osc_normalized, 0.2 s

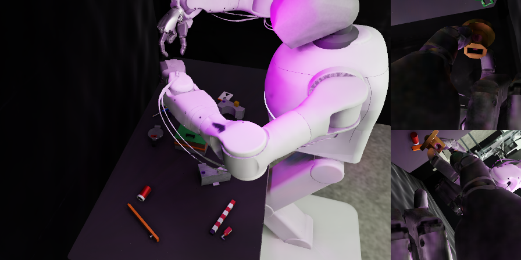R 534 -81 351, -25 50 -83, -89 -45 0, 48, tips -54 -65 202, -51 -122 201, -28 -77 98, -6 -78 91, 12 -85 82. L 510 -13 289, 24 -55 -80, 59 -57 57, 21, tips -46 82 195, -45 112 195, -26 79 99, -6 81 93, 13 87 83. Camera 227 890 994, 16 -67 -72, -97 -22 0

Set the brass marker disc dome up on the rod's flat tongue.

[0.044, 0.024, -0.020, 0.051, 0.082, -0.024, -0.06, 0.000, 0.000, 0.000, 0.000, 0.000, 0.000, 0.000, 0.000, 0.000, 0.000, 0.000, 0.000, 0.000, 0.000, 0.000, 0.000, 0.000, 0.000, 0.000, 0.000, 0.000, 1.00, 0.000, 0.000, 0.000, 0.000, 0.000, 0.000, 0.000, 0.000, 0.000, 0.000, 0.000, 0.000, 0.000, 0.000, 0.000]
